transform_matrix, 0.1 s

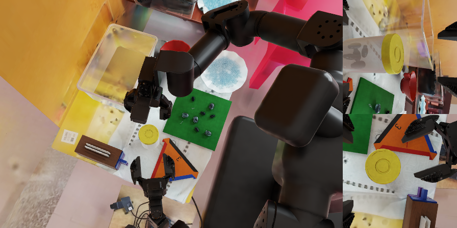R 443 -14 170, -1 25 -97, 99 10 1, 82. L 405 81 56, 42 -87 -26, -90 -43 -2, 82. Camera 252 300 1317, 10 -29 -95, -95 -32 0
right matrix: -0.103 0.995 -0.012 0.443 0.964 0.102 0.247 -0.014 0.247 0.014 -0.969 0.170; gripper: 0.082
left matrix: 0.092 -0.901 0.424 0.405 -0.242 -0.433 -0.868 0.081 0.966 -0.023 -0.258 0.056; gripper: 0.082

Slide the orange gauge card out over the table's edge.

right matrix: -0.009 1.000 0.005 0.452 0.932 0.006 0.362 -0.039 0.362 0.008 -0.932 0.185
left matrix: 0.054 -0.934 0.354 0.397 -0.366 -0.348 -0.863 0.093 0.929 -0.082 -0.360 0.061
